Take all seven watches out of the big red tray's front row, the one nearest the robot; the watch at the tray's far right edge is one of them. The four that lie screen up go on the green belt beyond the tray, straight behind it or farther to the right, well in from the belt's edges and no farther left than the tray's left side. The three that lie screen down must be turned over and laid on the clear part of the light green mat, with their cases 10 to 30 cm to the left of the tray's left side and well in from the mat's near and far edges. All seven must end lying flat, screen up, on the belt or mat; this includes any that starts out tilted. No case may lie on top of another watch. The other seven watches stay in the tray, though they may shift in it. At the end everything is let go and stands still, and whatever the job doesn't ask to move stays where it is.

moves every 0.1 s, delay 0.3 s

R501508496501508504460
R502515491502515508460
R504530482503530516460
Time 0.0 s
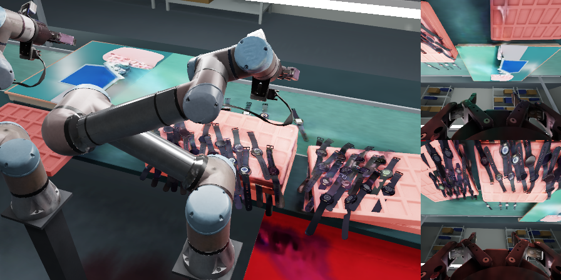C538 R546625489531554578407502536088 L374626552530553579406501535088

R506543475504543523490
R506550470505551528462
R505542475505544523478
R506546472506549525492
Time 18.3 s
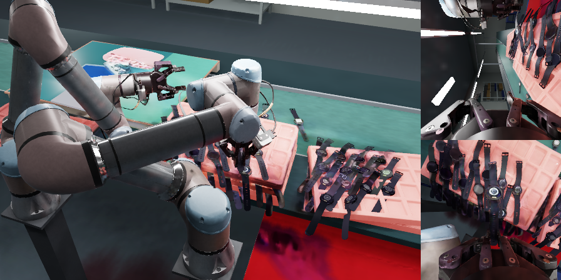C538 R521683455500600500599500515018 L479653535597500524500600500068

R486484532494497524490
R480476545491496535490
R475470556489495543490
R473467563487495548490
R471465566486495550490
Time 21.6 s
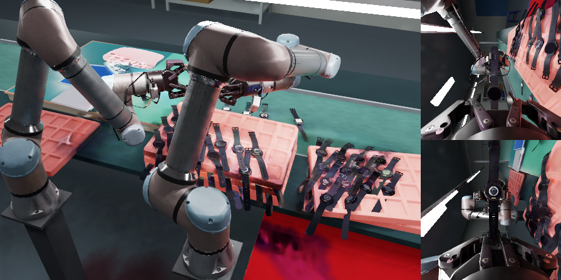C538 R497653511407500464500600500018 L491652538597499524501600500068

L507502502500500501460
L504502501
L502502501500500500460
L501501500500500500460
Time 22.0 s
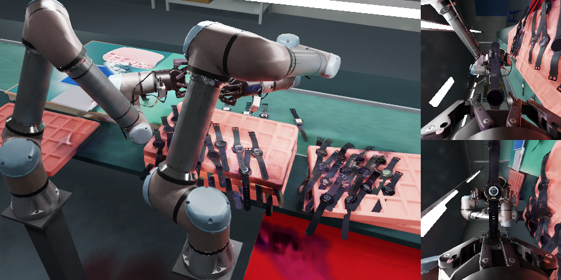C538 R497653511407500464500600500018 L495652539597500523500600500063

L501501500500500500460
R500500500500500500522 L501501500500500500460
R500500500500500500522
R501500500500500500522
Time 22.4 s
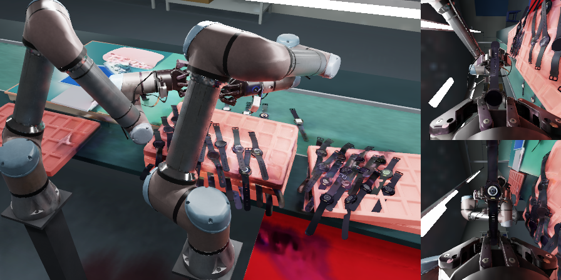C538 R497653511407500464500600500018 L496653539597500523500600500042

R502499501500500500522
R516500505500500499519 L482503500499500502490
R531501509 L465503500499500504490
R539509499502502489500 L451513523495499514490
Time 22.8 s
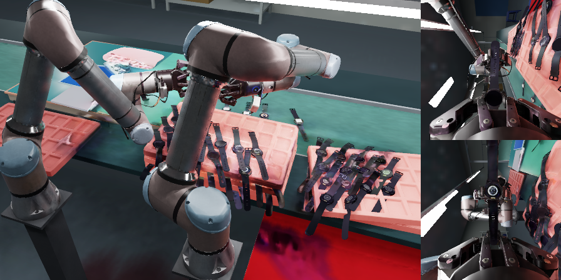C538 R497653511407500464500600500036 L496653539597500523500600500042

R542517488503504479500 L444520545493498523490
R536526470505506467500 L442529567490497532490
R530531456507508459500 L442535582488497538490
R525536447508510453500 L441538590486497541490
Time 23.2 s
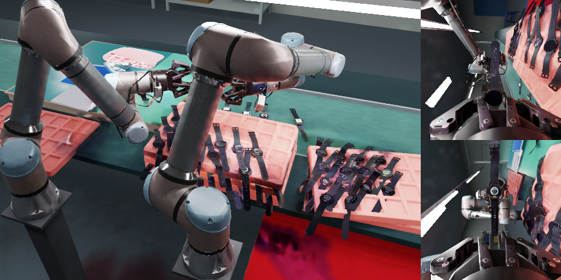C538 R503653512407503465503600500040 L490655541597505524495600498042

R522538442508511451500 L441538594485497543490
R521539440508511449500 L440538596485497544490
R520540439508511448500 L439538596485496544490
R520540439508511448500 L439538597485496545490
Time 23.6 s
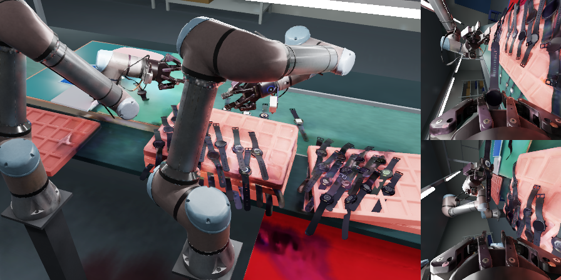C538 R510660503410533471533594505040 L477664560590536525466593489042

R521539438509511448500 L438537597485496545490
R521539438509511448500 L438539597485497545490
R522538438509511448500 L438539597485497545490
R522538438508511449500 L438538596485497545490
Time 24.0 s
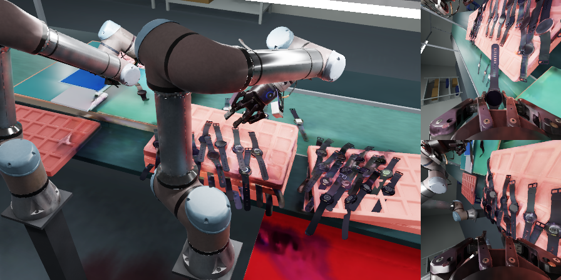C538 R515669488431570481570571507040 L464673583570569521435573477042

R522538438508511450500 L439538596485497545490
R522542442507510458500 L444545587487497541490
R523546446506508466500 L449552579488497537490
R520543457504506477500 L462563558491498528490
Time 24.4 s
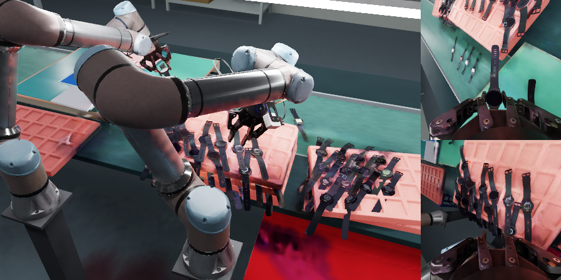C538 R519679473466594492594535504040 L450684607538592512414540467042

R517539466502503486500 L473572540494499519490
R512528478501502492500 L483566524496499512490
R507518487500501496500 L490557513498500506490
R504510493 L495542506499500503490
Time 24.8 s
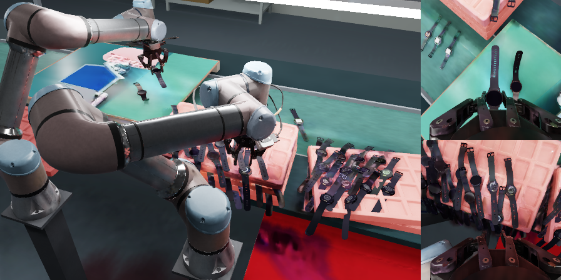C538 R525689460495600499600505498040 L438696626508600503408508463042

R502505496 L497530503
R501502498 L498520501500500501518
L498513501500500500518
L499507501500500500518
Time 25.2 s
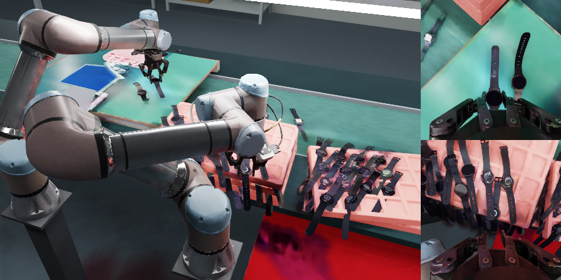C538 R527694456500600500600500497040 L435710631500600500407500462042

L499504500500500500518
L499502500500500500518
hold
hold
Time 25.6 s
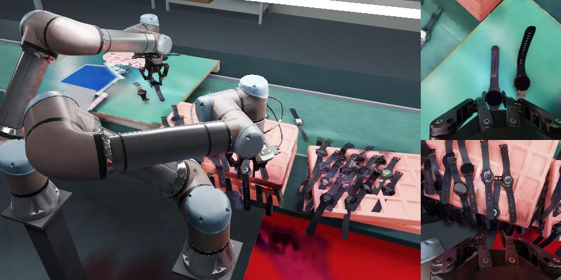C538 R527695455500600500600500496040 L435714631500600500407500462050

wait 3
R500506500 L500485500
R500513500500501500500 L500470500
R500523500500502500500 L504447492501500496508
R500532499500504500500 L508426485502500493508
R500532499500503500500 L518423465505501483508
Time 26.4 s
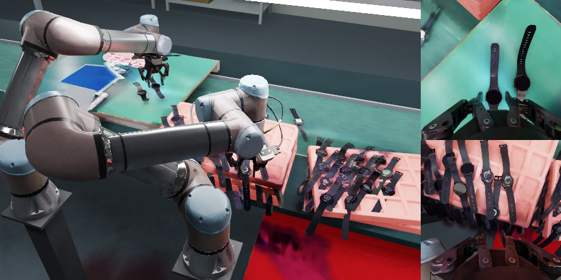C538 R527695455500600500600500496040 L434714631500600500407500462060

R499530499 L526425446508502476508
R499526499 L536435426510503467500
R499523499 L541442412512503461500
R500519499 L545447403514504457500
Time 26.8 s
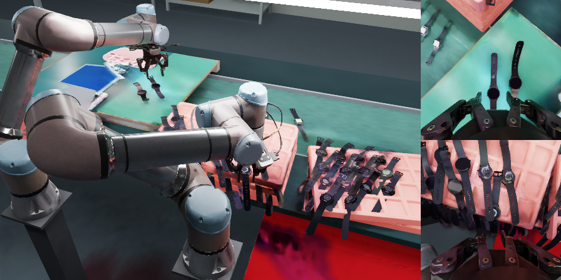C538 R527701455500600500600500494040 L436700627506600502407506463066

R500517500 L547450397514504455500
R500513500500501501460 L547451394515504454500
R500509500500501501460 L547451392515504453500
R500506500500501501460 L546451392515505453500
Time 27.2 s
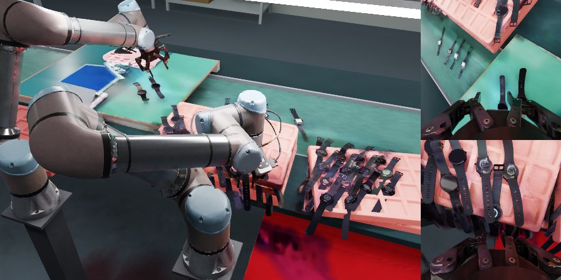C538 R527707455500600500600500494040 L447684606539591513415541467068

R499504500 L545450391514505453500
R499495500500500500470 L544450391514505453500
R499488499500500500481 L543450390514505453500
R500467499500500500481 L541452394513505454500
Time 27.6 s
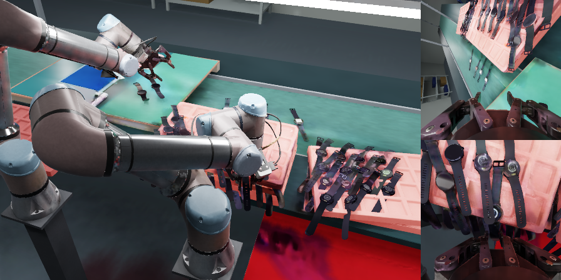C538 R527709455500600500600500493025 L458675584567571521433571476068

R501447500500500500481 L539454399513505456500
R501434500 L533460411511504461500
R500427500 L528465422509503466500
R500437500 L520473441507502474500
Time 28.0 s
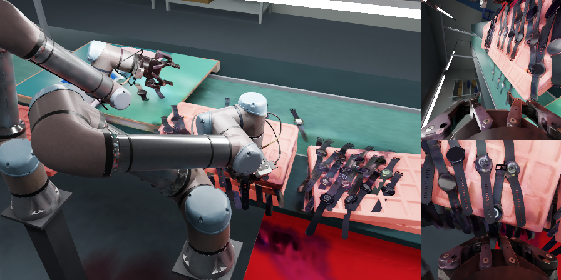C538 R527705455499600500600501493019 L471662556591533525468594490068

R499448500 L515480456505502481500
R499465500 L509487472503501488500
R499478500 L505493484502501493500
R500487500 L503496491501501497500
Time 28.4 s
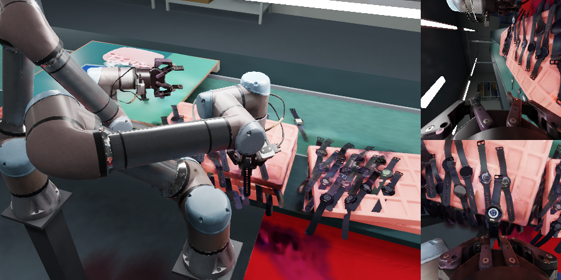C538 R527689455499600500600501493019 L478654539597506524494600498068

R500493500 L502498496
R500496500 L501499498
hold
hold
